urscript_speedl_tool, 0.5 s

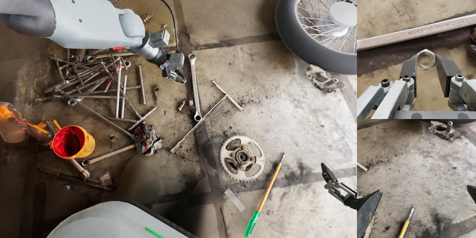R 439 489 20, 14 59 80, 98 1 -18, 101. L 16 653 383, 56 82 -8, -14 0 -99, 22. Camera 704, 0 95 30, 100 0 0

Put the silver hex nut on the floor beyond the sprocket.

speedl(in_tool([0.000, 0.000, 0.000, 0.00, 0.00, 0.00]), a=5) # right
rq_move(0) # right
speedl(in_tool([0.020, 0.002, -0.025, 0.00, 0.00, 0.00]), a=5) # left
rq_move(255) # left
